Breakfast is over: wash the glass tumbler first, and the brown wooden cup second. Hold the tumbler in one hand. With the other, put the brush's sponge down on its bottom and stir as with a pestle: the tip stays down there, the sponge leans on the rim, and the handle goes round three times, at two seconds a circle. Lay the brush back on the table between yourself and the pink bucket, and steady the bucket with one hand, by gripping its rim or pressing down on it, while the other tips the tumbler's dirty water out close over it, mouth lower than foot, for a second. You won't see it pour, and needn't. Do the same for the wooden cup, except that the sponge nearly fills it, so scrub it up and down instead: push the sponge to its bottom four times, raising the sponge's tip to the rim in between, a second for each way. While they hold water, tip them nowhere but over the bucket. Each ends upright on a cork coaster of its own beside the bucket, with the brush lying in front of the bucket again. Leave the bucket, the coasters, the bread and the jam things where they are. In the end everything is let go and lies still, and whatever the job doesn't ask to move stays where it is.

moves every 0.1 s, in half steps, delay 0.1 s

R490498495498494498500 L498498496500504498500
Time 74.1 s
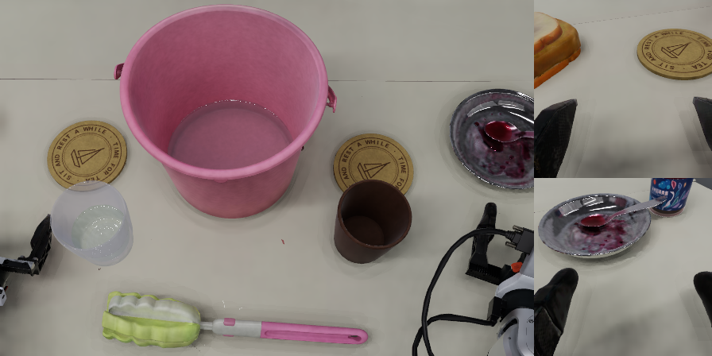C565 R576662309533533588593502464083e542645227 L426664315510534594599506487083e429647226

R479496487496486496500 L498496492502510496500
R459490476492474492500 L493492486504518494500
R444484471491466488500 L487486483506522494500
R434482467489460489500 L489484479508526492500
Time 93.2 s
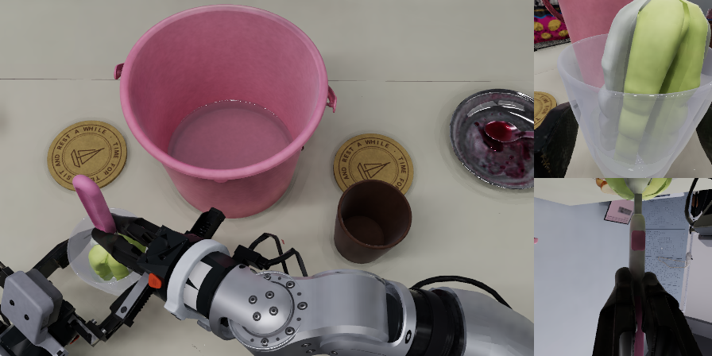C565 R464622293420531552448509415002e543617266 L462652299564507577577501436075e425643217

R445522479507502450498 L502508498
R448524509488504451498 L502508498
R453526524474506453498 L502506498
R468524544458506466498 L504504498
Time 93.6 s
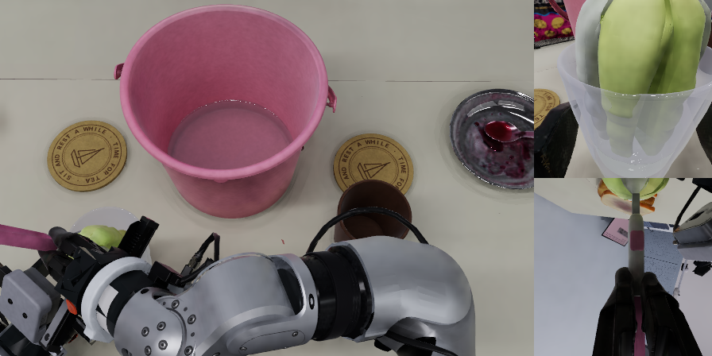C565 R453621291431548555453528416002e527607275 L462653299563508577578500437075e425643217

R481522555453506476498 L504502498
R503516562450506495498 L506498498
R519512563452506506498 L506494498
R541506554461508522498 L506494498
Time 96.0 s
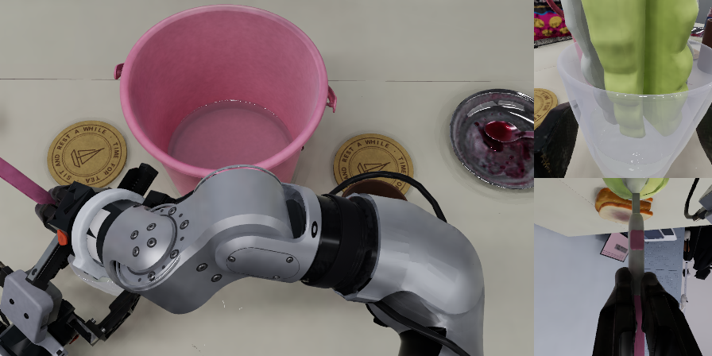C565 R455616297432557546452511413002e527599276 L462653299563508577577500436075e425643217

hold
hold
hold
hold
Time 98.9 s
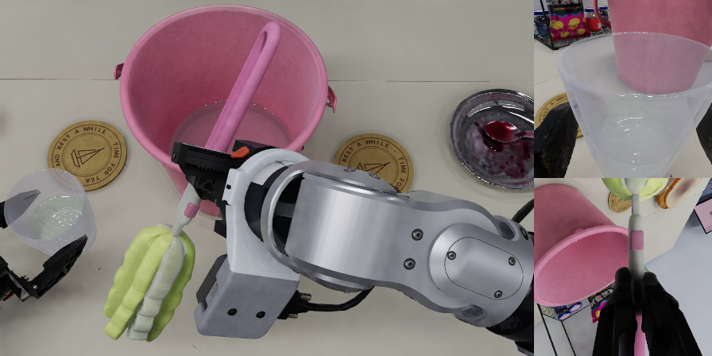C565 R488603296451572550417445498002e552590262 L446650309567510574574499433075e419640227

R514560491467534520498 L486488509
R507568490469536522498 L490490506
R505572490469536522498 L490488506
R501576488469536522498 L490488506
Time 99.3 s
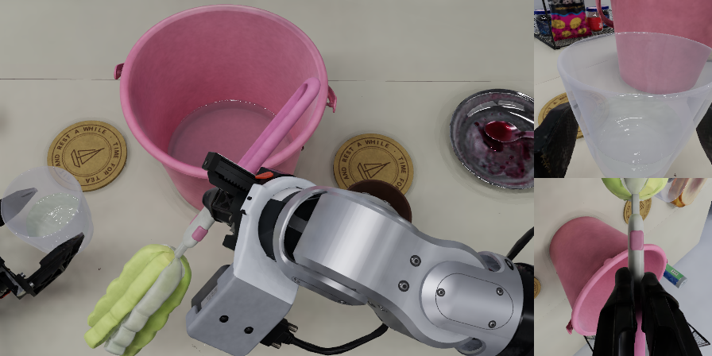C565 R490613294452575546426438524002e555594261 L445650309567510574574499433075e418640228

R501578488469536522498 L492488504
R501578486471534521498 L494492504
R503578488473536521498 L496496502
R503576488473536521498
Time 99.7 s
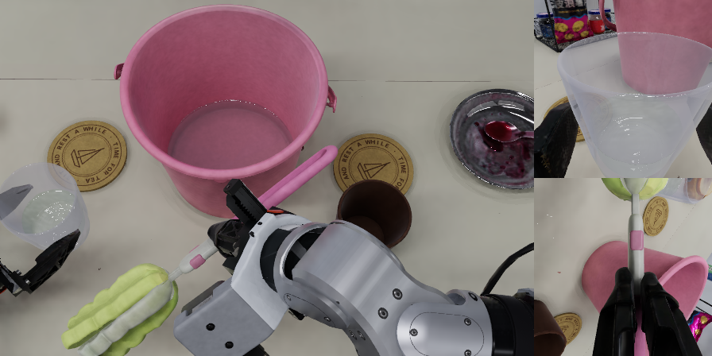C565 R490625291451577541441436550002e555601260 L444648310566509574575499433075e418639228

R501576490475536521498
R501576490475536521498
R501576490475534519498
R503574488475534519498
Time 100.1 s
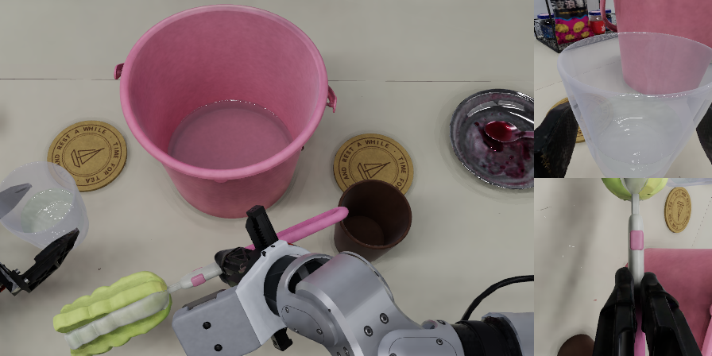C565 R490638289449577539463440571002e554610260 L444648310566509574575499433075e418639228

R503574488475534519498
R501574488475534521498
R501572488475534519498
R502546494485522513498
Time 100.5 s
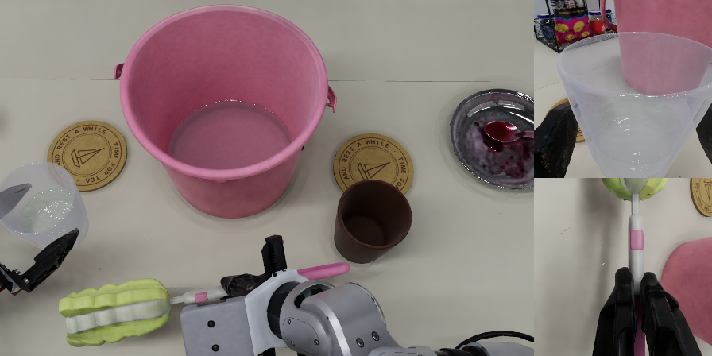C565 R490651287448577536486451586002e553621256 L444648310566509574575499433075e418639228

R500538494491516510498
R500538494490514508498
R497544488488512509498
R498536492492510508498
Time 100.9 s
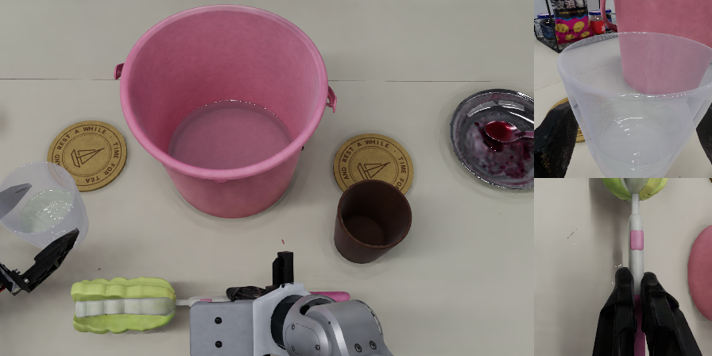C565 R491659286447577536500457590002e552627251 L444648310566509574575499433075e418639228

R498526490494506506498
R494520492
R494518494
R496522492
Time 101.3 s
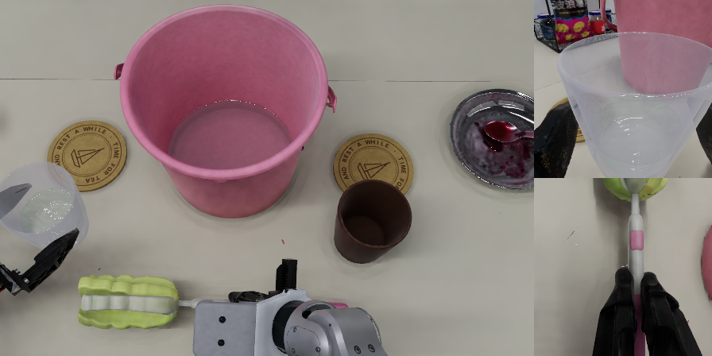C565 R491663286447576536505460591002e552630248 L444648310566509574575499433075e418639228

R496522490
R495522488
R495520488
R493516488
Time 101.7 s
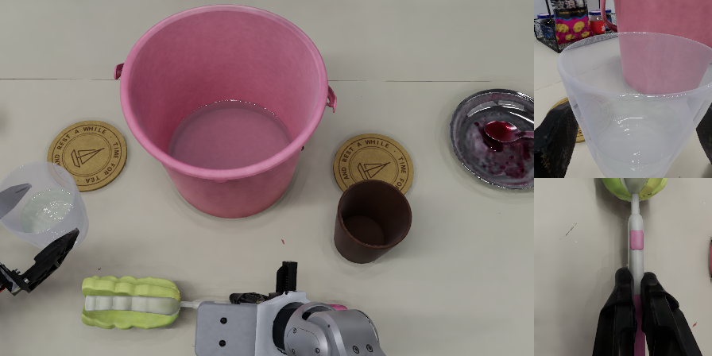C565 R491665286447576537505460591002e552631247 L444648310566509574575499433075e418639228

R494510490
R493506488
R495504488
R493504488
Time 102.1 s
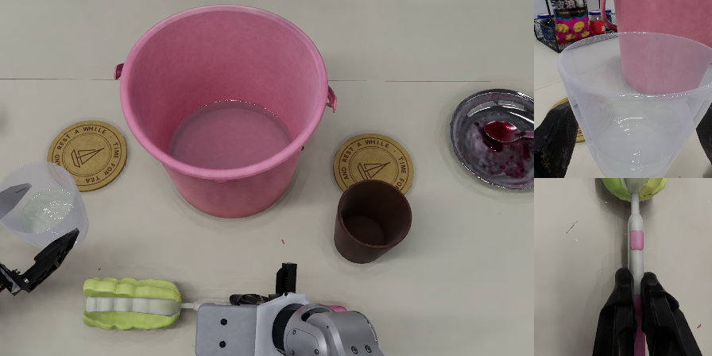C565 R491667286447576537505460591002e552631247 L444648310566509574575499433075e418639228

R493504488
R496502492
R498502494
R498500496
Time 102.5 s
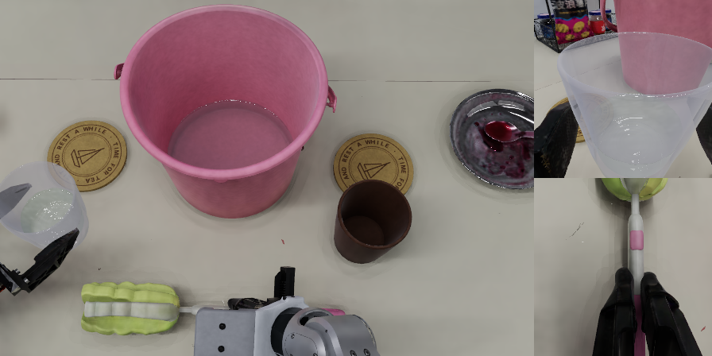C565 R490667285446576536505460592002e552631247 L444648310566509574575499433075e418639228

hold
hold
hold
hold
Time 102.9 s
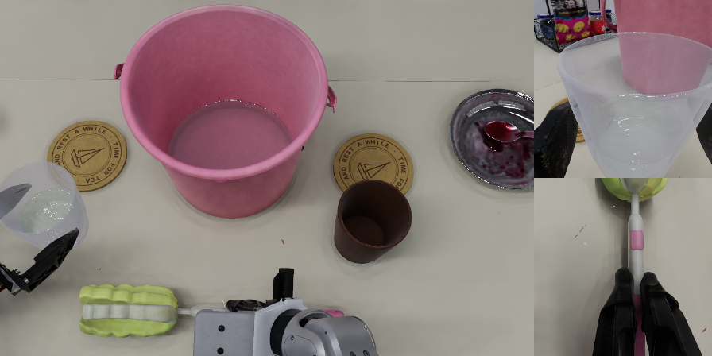C565 R490667285446576536504460592002e552632246 L444648310566509574575499433075e418639228

R500500500498502500538
R500500500498502500538
R502500500500502500528
R502500500500500500508
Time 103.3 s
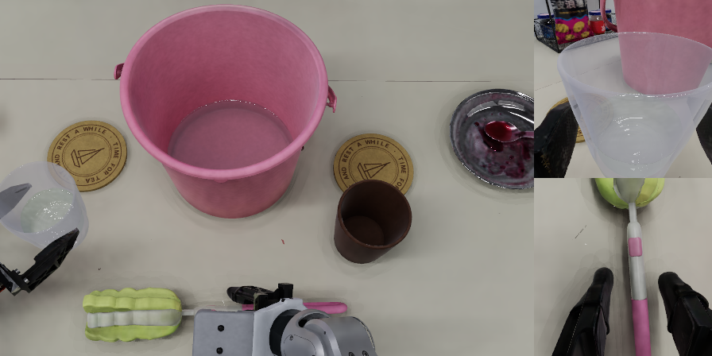C565 R490667285446576536505461592035e552632246 L444648310566509574575499433075e418639228

hold
hold
hold
R508484496 L502486502
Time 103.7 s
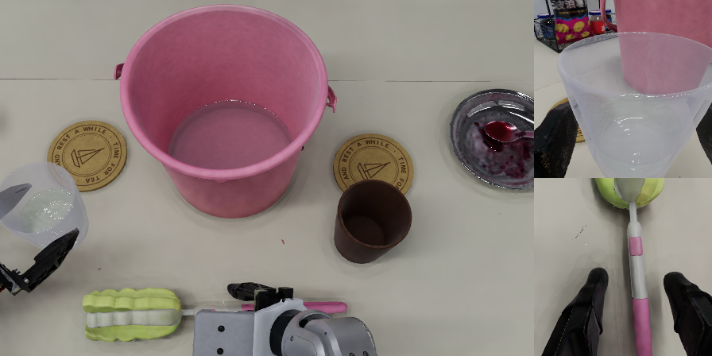C565 R490667285446576536505460592039e552631246 L444648310566509574575499433075e418639228

R514466491 L504472504
R519432487500496500500 L510442507502502498490
R521406489502494498500 L510424509
R518388501506486494500 L515406511
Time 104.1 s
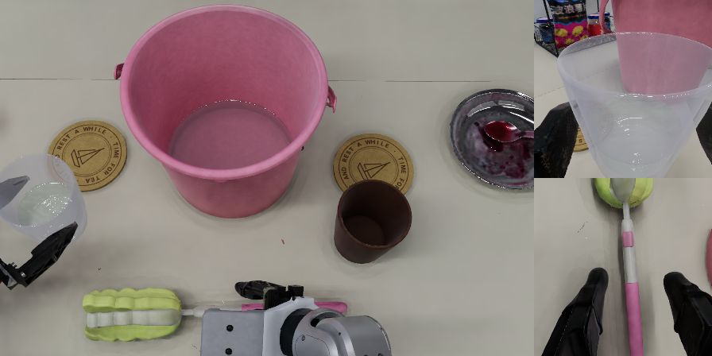C565 R493660284446577536504460592039e554628248 L445643310567509574574500433075e416637229

R513382511507480490500 L517398513502502498490
R513384525507474486500 L521396517
R513388529505472486500 L523400521502502498490
R521400551503470486500 L529408527500502498490
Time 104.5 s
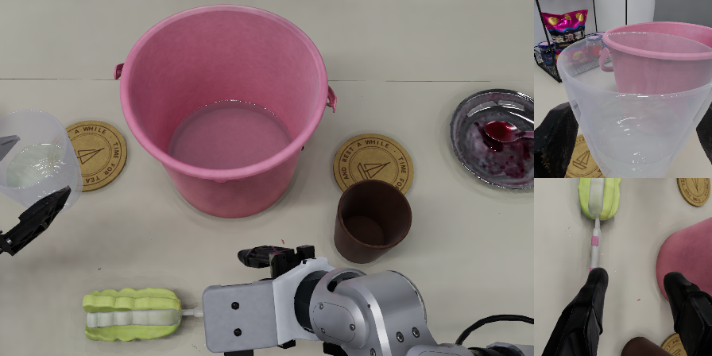C565 R496639287447578533488454588039e556616256 L448625313569508572572501431075e411632235

R525410567501466488500 L534414534
R530440581498468490500 L538436538
R532464580496470492500 L540460538494500498490
R534482580496474492500e477472527 L536476538492498498490
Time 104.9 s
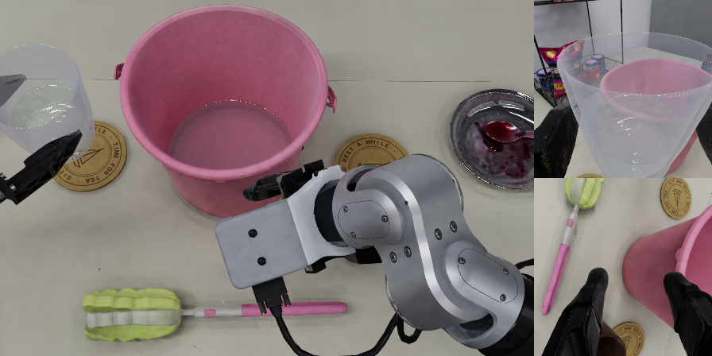C565 R499625297447582523467455583039e555605260 L456609319571506571571502429075e411625247

R522504575498478494500e470478532 L540482548494498500490
R507524568496480496500 L549486554
R496532548496484498500 L540494548494496500490
R496526534500494498500 L541504552494494502490
